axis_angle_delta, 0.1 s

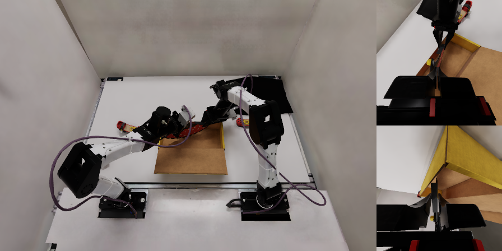R 358 -61 87, -8 37 -93, -93 -37 -7, 15. L 305 34 160, 61 -66 -44, -79 -59 -20, 2. Camera -209 2 946, 54 2 -84, 1 -100 -2

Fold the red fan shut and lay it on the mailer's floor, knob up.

right position: -0.1 -0.1 -0.1; rotation: -0.04 0.88 -0.47 0.9; gripper: 0.0
left position: 0.0 0.0 0.0; gripper: 0.0
